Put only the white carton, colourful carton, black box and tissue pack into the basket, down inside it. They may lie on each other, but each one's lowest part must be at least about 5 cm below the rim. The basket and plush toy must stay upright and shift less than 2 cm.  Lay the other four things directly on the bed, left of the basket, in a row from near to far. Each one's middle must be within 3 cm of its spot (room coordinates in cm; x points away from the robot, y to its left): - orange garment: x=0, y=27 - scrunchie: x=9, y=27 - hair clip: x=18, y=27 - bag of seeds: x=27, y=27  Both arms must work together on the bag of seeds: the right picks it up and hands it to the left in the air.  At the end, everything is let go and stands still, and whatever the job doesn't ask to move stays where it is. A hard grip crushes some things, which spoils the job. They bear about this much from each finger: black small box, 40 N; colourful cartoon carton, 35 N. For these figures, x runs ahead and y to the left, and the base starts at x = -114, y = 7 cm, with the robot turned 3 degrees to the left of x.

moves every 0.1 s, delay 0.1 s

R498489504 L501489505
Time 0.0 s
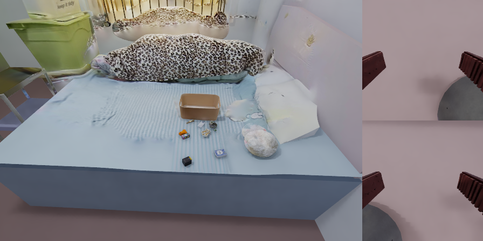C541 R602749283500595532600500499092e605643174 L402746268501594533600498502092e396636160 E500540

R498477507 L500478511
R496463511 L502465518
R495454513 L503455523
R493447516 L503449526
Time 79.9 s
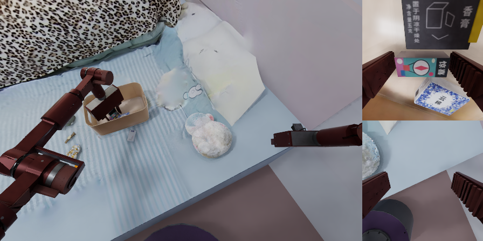C560 R598649313500594535600500502076e635631225 L414695366500600499559501581065e409605277 E500560

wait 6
L500489500
L500478500
L500464500502505501495
L499453500503509501495
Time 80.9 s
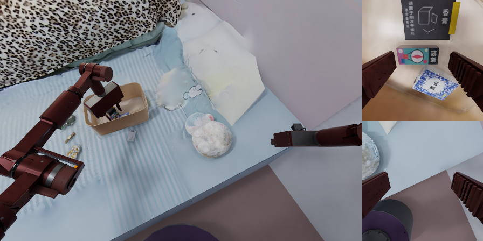C560 R598649313500594535600500501076e635631225 L416685367500600500562500579062e407606276 E500560

L500446501505513502492
L500442500506517503493
L508445491507520502500
L514451480507521503500
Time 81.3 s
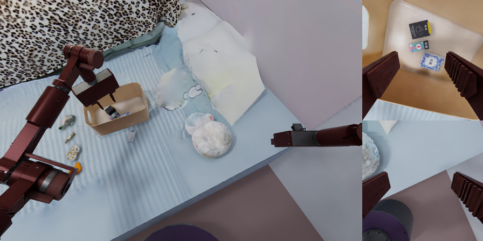C560 R598649313500594535600500501076e635631225 L417661365498600509579496561055e403611271 E500560

L525475466507521503500
L533498457507522503500
L534516454507522503500
L532526456507522503500
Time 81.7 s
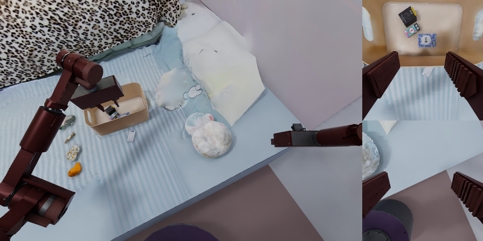C560 R598649313500594535600500501076e635631225 L430656349498598522595495530055e400622258 E500560

L529536459506521503500
L526542463506519503500e494525450
L516546475505516503500e493519457
L507546488504513502500
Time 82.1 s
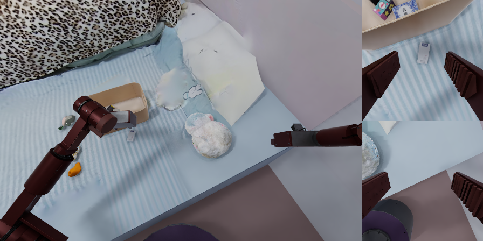C560 R598649313500594535600500502076e635631225 L441673335502595531600498500055e397632240 E500560

L502536494503509501500
L500527497502506501500
L499513499
L499503499
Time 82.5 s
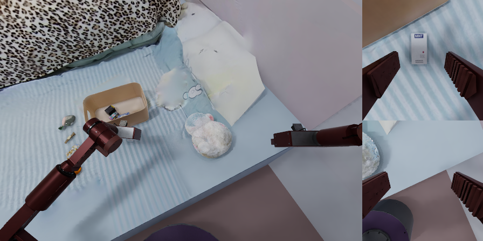C560 R598649313500594535600500502076e635631225 L441685334504594534600499491055e394634232 E500560

hold
hold
L498511505
L496521511499499500500
L498522510
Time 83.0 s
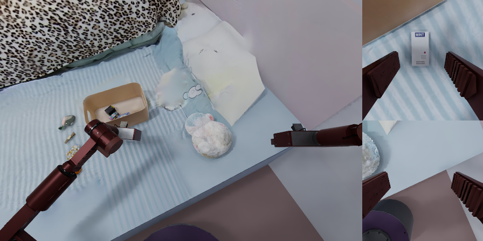C560 R598649313500594535600500502076e635631225 L439689336503594534600500492055e394634232 E500560

L500520508
L500516505
L501510503
L501505502500500500494
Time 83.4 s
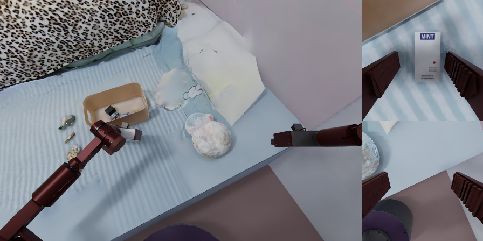C560 R598649313500594535600500502076e635631225 L439696339502594534600500492055e394634233 E500560

L500501501500500500494
L500500500500500500488
L500500499500500500488
L500501499500500500488
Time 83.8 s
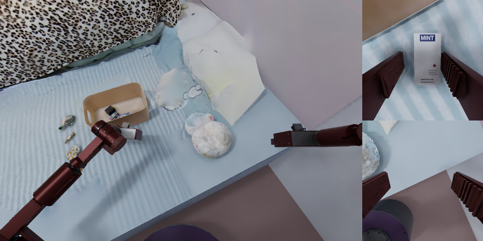C560 R598649313500594535600500502076e635631225 L439696339502594534600500492041e394634233 E500560

L500500500500500500488
L500500500500500500488
L500500500500500500488
L500500500500500500488
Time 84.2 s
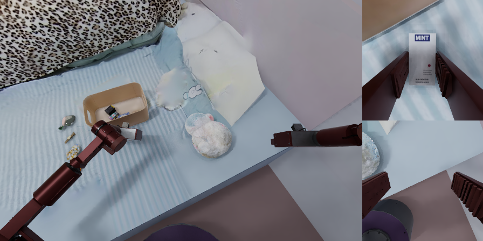C560 R598649313500594535600500502076e635631225 L439696339502594534600500492028e394634233 E500560

L500500500500500500494
L500500500500500500494
L500501500500500500494
L500501500500500500504
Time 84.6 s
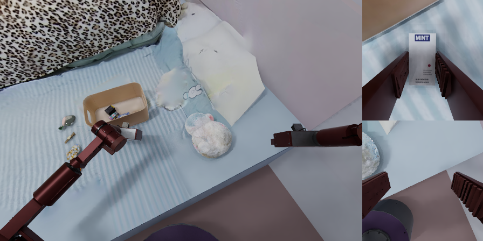C560 R598649313500594535600500502076e635631225 L439696339502594534600500492028e394634233 E500560

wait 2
L499488495
L499476491
L498462486500499500500
L498451482500497500500
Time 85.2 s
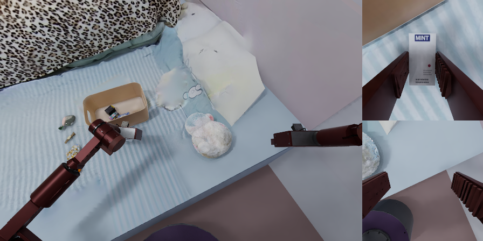C560 R598649313500594535600500502076e635631225 L440686335503594534600500492028e394634234 E500560

L496443489500496500500
L494440497500496500500
L491454525501495500500
L488472550500494500500
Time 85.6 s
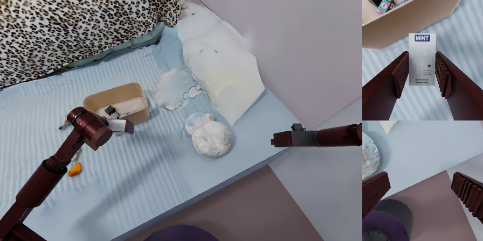C560 R598649314500594535600500502076e635631225 L436664336500594534600500499028e395631240 E500560

L488486561500494500500
L490497565501495499500e516478541
L489510563501495500500e516478536
L491517560500494500500
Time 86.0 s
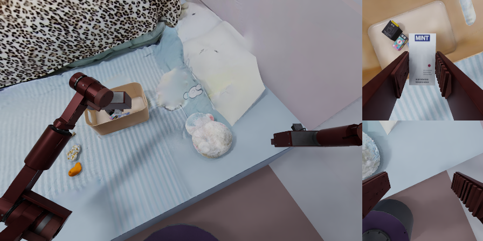C560 R598649313500594535600500502076e635631225 L431663363498594534600500508028e400622257 E500560

L492534548500495500500
L494548535500496500500
L497552518500496500500
L499548506500497500500
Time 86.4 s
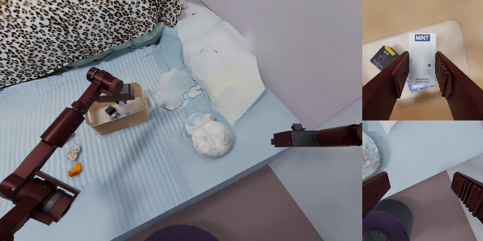C560 R598649313500594535600500501076e635631225 L428681379495594534599500515028e405617265 E500560

L500537500
L500526499
L500517500
L500511500
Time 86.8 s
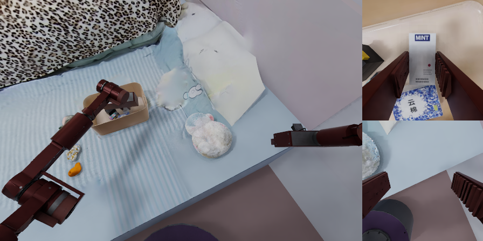C560 R598649313500594535600500502076e635631225 L428693378495594533599500515028e408617265 E500560

L500506500500500500516
L500501500500500500516
L500500500500500500506
hold
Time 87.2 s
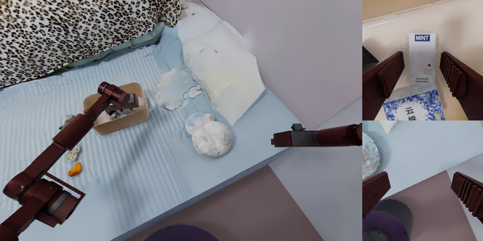C560 R598649313500594535600500502076e635631225 L428695378495594533599500515044e408617265 E500560

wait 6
L501489496
L501477491
L500464485
L501454482500501500500
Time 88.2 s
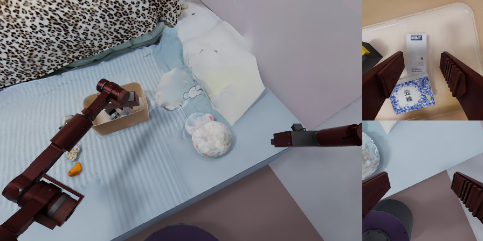C560 R598649313500594535600500501076e635631225 L430685375495594533599500515044e406619263 E500560

L499451472500503500500
L496451463500503500500
L492461453500503500500
L489469449500504500500
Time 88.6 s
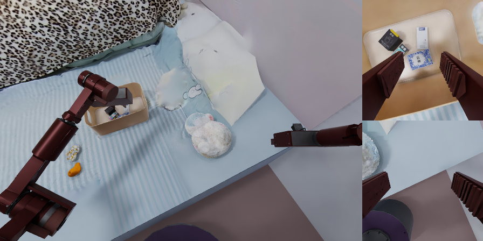C560 R598649313500594535600500501076e635631225 L429664360497594534599499511044e399624254 E500560

L485478443500504500500
L483483441500503500500
L483487440499503500500e486517458
L483487440500503500500e488515457
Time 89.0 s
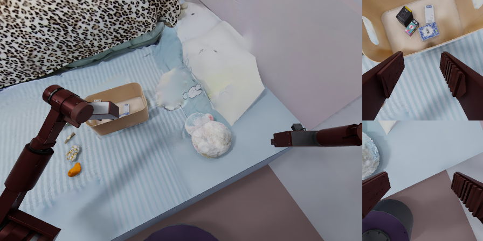C560 R598649313500594535600500502076e635631225 L422655335499594534600499505044e391631239 E500560

L485489444500502500500
L486490450500502500500
L490493463
L493496474499501500500
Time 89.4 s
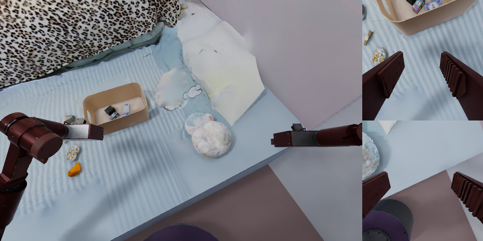C560 R598649314500594535600500502076e635631225 L416651314500594534600499503044e386635225 E500560

L496499486
L499499496
L499500500
hold
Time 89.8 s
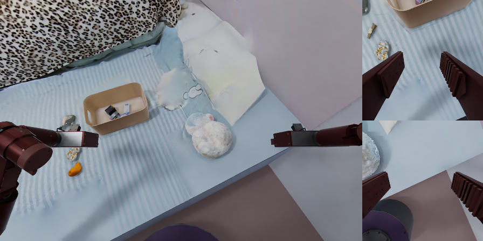C560 R598649313500594535600500502076e635631225 L415650311500594534600499502044e385635222 E500560

hold
hold
hold
hold
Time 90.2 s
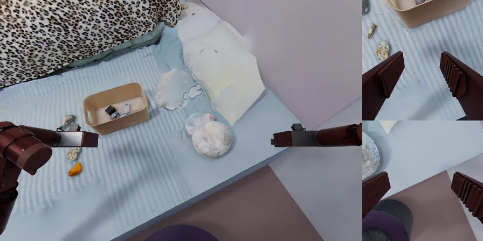C560 R598649313500594535600500502076e635631225 L415650311500594534600499502044e385635222 E500560

hold
hold
hold
hold
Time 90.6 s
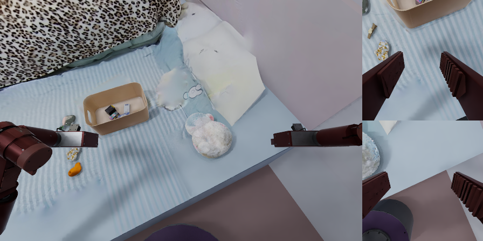C560 R598649313500594535600500502076e635631225 L415650311500594534600499502044e385635222 E500560

hold
hold
hold
hold
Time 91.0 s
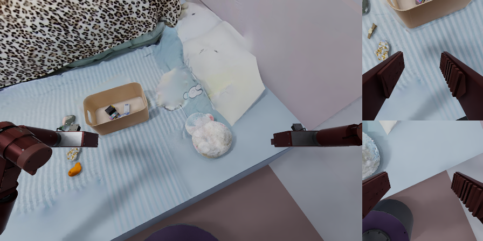C560 R598649313500594535600500502076e635631225 L415650311500594534600499502044e385635222 E500560

done
